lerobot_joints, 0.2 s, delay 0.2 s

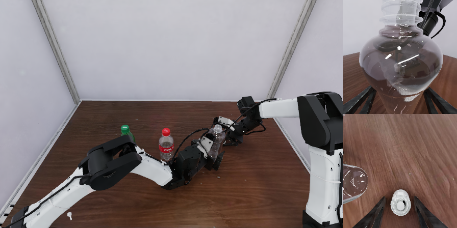R joints 11 120 80 -33 -28 -55, 416 -238 15, 15 50 -85, 94 -33 -2, 56. L joints -65 149 92 50 -22 -2, 337 -169 56, 73 -68 -10, -68 -73 -1, 91. Camera -161 4 645, 77 0 -64, 1 -100 0
{"right_j1.pos": 11.3, "right_j2.pos": 119.9, "right_j3.pos": 79.6, "right_j4.pos": -33.2, "right_j5.pos": -28.0, "right_j6.pos": -54.9, "right_grip.pos": 60, "left_j1.pos": -65.0, "left_j2.pos": 148.7, "left_j3.pos": 92.2, "left_j4.pos": 50.4, "left_j5.pos": -21.6, "left_j6.pos": -2.2, "left_grip.pos": 98}

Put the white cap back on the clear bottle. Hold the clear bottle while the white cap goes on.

{"right_j1.pos": 11.2, "right_j2.pos": 119.2, "right_j3.pos": 79.2, "right_j4.pos": -31.9, "right_j5.pos": -29.0, "right_j6.pos": -54.8, "right_grip.pos": 60, "left_j1.pos": -65.0, "left_j2.pos": 148.7, "left_j3.pos": 92.2, "left_j4.pos": 50.4, "left_j5.pos": -21.6, "left_j6.pos": -2.2, "left_grip.pos": 98}
